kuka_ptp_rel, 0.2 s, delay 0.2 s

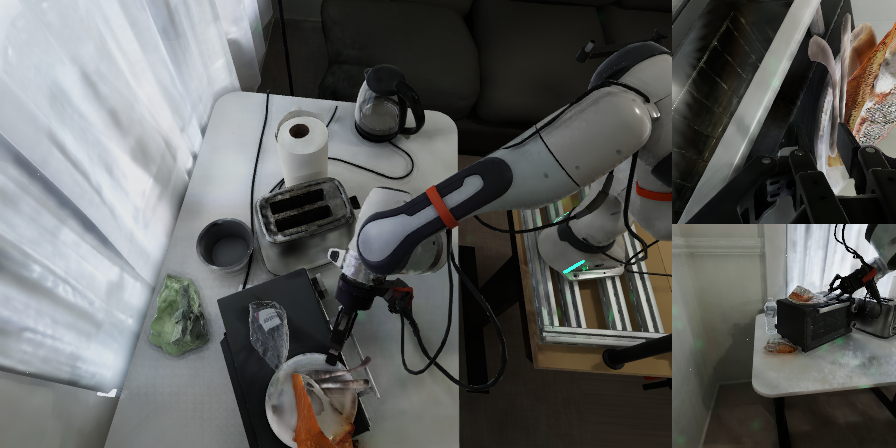R joints 24 20 -2 -116 89 142 -33, 602 356 226, 26 78 -58, 17 55 82, 26. Camera 597 503 1099, 2 -45 -89, -100 -7 1

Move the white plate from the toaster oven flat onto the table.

PTP_REL {A1 -0.03, A2 -0.02, A3 -0.02, A4 -0.06, A5 0.03, A6 -0.04, A7 -0.11}
GRIP(26.0)
